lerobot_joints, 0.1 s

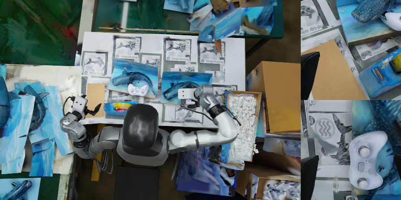R joints -92 -95 82 -23 32 24 68, 223 -197 156, -4 22 -97, 100 5 -2, 71. L joints 15 39 75 -52 -14 77 -86, 155 274 197, 74 -33 -58, -38 -92 2, 82. Camera 15 -24 1111, 19 2 -98, 11 -99 0
{"right_j1.pos": -91.8, "right_j2.pos": -95.0, "right_j3.pos": 81.9, "right_j4.pos": -23.3, "right_j5.pos": 31.8, "right_j6.pos": 24.3, "right_j7.pos": 68.2, "right_grip.pos": 87, "left_j1.pos": 14.9, "left_j2.pos": 38.6, "left_j3.pos": 75.0, "left_j4.pos": -51.6, "left_j5.pos": -14.1, "left_j6.pos": 76.6, "left_j7.pos": -85.7, "left_grip.pos": 100}

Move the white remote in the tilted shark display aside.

{"right_j1.pos": -89.4, "right_j2.pos": -97.7, "right_j3.pos": 83.7, "right_j4.pos": -14.0, "right_j5.pos": 26.5, "right_j6.pos": 12.4, "right_j7.pos": 71.3, "right_grip.pos": 85, "left_j1.pos": 14.9, "left_j2.pos": 38.6, "left_j3.pos": 75.0, "left_j4.pos": -51.6, "left_j5.pos": -14.1, "left_j6.pos": 76.6, "left_j7.pos": -85.7, "left_grip.pos": 100}
